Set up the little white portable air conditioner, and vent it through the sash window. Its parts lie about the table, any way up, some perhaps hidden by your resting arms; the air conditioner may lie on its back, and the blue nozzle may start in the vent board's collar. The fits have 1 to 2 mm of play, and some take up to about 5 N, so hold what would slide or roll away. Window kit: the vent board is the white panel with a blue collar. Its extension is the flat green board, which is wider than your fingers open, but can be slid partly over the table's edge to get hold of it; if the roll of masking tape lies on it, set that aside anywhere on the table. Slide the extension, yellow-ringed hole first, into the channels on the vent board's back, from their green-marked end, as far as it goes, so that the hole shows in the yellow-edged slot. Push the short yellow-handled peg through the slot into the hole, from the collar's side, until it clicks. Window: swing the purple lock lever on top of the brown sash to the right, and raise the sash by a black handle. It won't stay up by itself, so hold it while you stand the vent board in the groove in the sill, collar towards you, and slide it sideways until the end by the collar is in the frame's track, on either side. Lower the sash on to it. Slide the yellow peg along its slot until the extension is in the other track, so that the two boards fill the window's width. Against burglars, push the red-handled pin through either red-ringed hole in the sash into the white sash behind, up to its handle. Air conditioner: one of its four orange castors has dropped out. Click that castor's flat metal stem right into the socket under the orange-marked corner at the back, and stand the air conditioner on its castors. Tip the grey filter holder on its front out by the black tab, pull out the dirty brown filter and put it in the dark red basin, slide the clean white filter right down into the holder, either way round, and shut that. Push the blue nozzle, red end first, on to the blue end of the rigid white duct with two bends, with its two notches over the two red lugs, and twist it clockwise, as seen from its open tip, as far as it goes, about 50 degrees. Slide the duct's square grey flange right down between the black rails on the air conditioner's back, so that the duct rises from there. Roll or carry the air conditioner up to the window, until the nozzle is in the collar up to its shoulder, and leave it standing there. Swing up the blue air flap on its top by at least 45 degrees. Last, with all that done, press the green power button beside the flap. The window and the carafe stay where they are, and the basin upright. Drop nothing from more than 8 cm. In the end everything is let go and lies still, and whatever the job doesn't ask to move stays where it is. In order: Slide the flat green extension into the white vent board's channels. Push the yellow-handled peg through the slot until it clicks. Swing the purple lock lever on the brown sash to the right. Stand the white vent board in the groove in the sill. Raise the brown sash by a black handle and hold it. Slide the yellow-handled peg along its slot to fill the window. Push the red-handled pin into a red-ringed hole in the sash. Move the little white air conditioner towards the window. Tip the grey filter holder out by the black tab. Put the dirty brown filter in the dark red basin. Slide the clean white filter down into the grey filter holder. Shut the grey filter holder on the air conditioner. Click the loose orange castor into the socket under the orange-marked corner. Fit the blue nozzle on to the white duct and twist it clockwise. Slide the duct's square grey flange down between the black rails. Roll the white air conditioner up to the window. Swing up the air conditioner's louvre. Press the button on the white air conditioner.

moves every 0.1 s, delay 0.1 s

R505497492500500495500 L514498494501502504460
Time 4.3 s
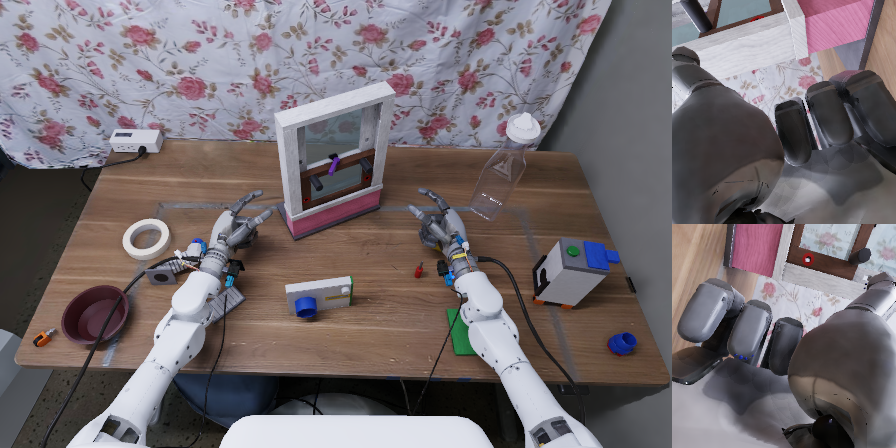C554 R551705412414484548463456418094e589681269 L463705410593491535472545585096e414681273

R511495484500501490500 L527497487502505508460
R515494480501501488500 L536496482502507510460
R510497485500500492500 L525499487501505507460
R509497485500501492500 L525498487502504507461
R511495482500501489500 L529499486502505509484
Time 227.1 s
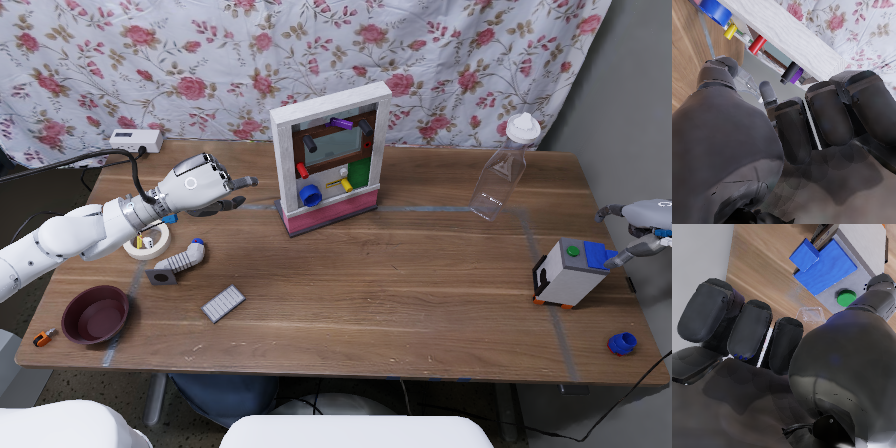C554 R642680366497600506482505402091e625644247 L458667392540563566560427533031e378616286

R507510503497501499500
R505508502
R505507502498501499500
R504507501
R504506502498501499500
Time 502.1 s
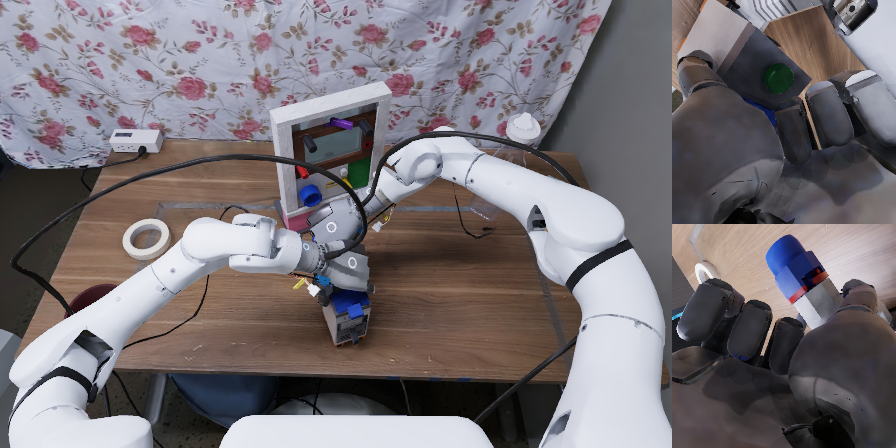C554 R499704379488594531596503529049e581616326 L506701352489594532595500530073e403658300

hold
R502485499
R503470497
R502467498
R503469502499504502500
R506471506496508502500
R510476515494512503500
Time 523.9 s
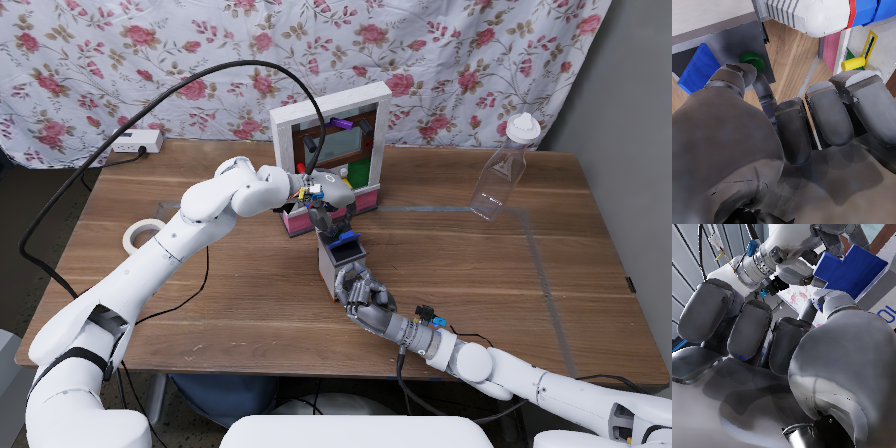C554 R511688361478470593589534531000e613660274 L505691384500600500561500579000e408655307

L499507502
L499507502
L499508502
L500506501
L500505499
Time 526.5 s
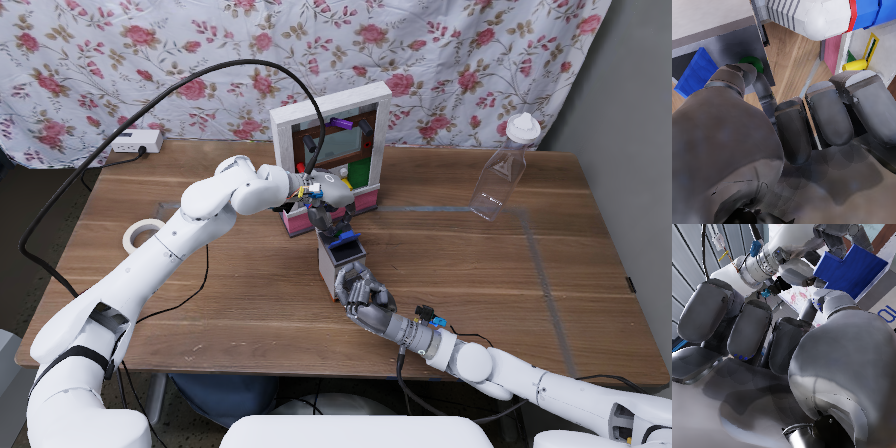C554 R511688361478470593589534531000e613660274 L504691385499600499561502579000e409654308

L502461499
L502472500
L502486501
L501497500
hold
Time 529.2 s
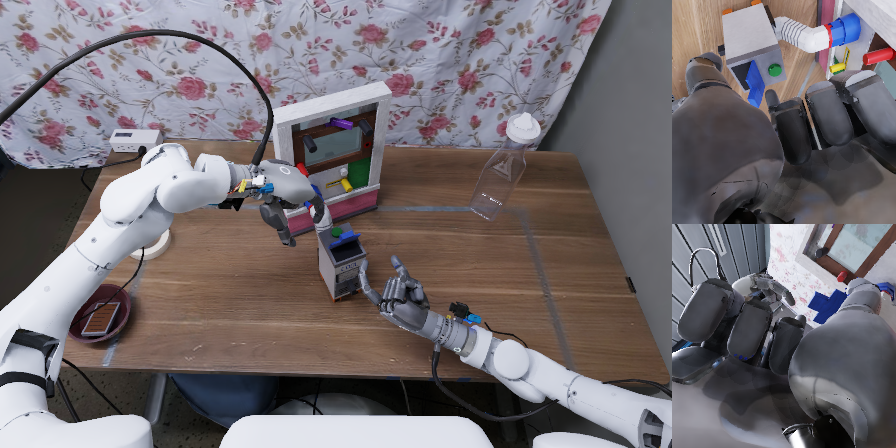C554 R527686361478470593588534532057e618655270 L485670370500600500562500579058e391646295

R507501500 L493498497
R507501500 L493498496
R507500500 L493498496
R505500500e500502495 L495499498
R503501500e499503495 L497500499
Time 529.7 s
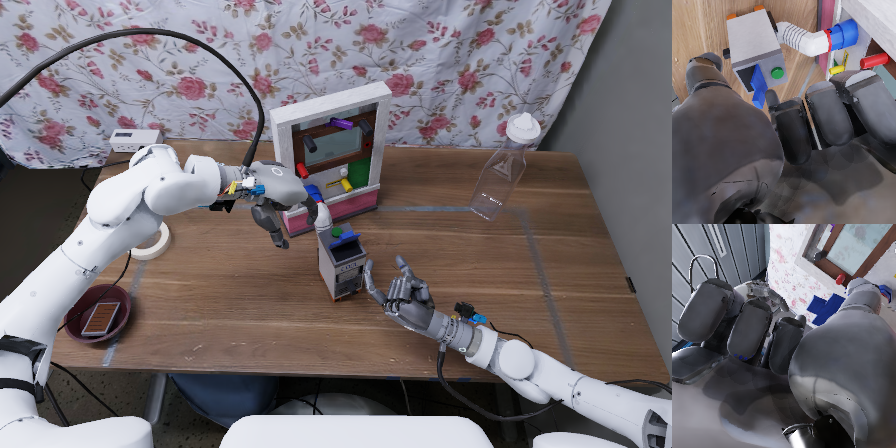C554 R529685361478471593588534532057e618654269 L482668368500600500562500579058e389645293

R502501500
hold
hold
hold
hold
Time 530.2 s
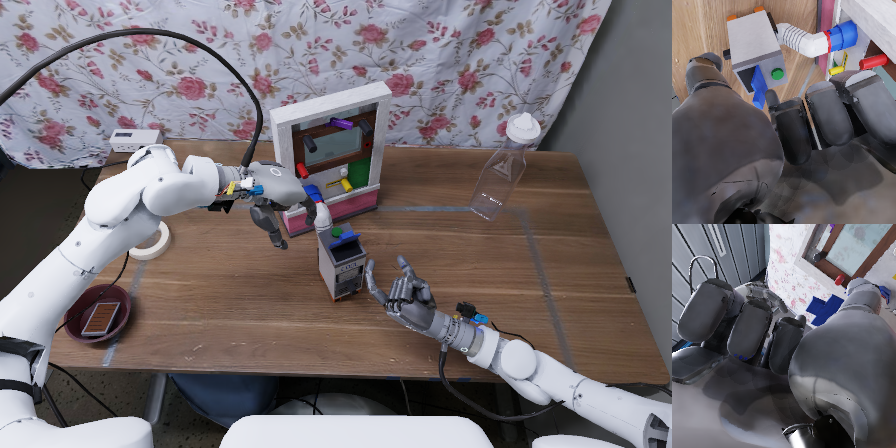C554 R530686361478471593589534532057e618654268 L482668368500600500561500579058e389644293

hold
hold
hold
hold
hold
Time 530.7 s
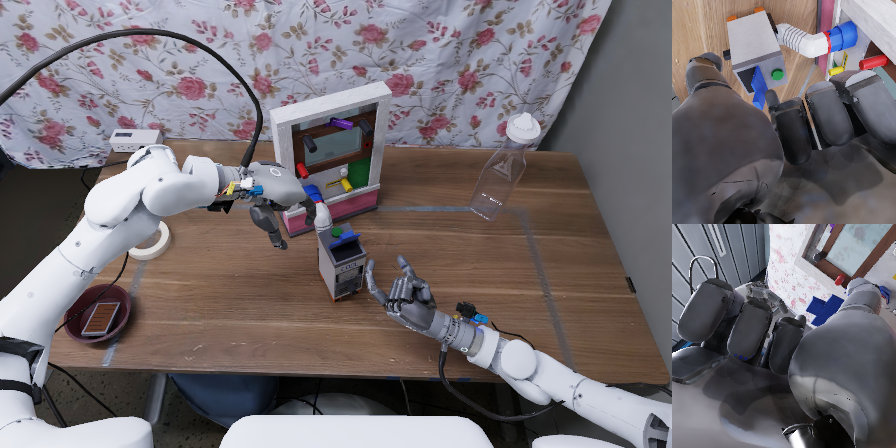C554 R530685361478471593589534532057e618654268 L482669368500600500561500579058e389644293

hold
hold
hold
hold
hold
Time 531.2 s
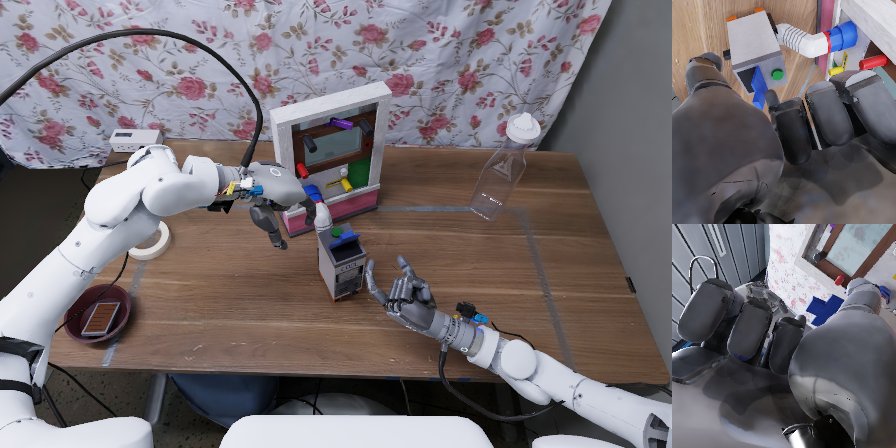C554 R530685361478471593589534532057e618654268 L482669368500600500561500579058e389644292

done
